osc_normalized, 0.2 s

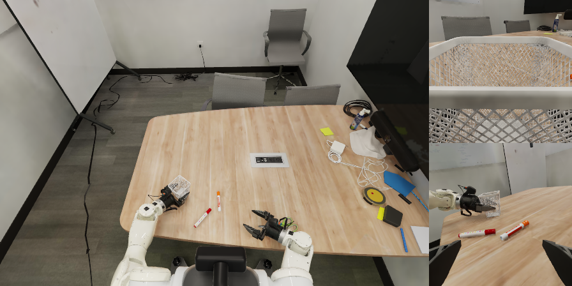R 362 -147 98, 50 86 -12, 83 -52 -19, 89. L 553 229 44, 75 -59 -29, -62 -78 0, 89. Camera -84 2 1196, 66 3 -75, 3 -100 -2

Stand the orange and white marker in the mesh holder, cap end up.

[0.000, 0.000, 0.000, 0.000, 0.000, 0.000, -0.99, -0.049, 0.031, 0.017, 0.000, 0.000, 0.000, -1.00]
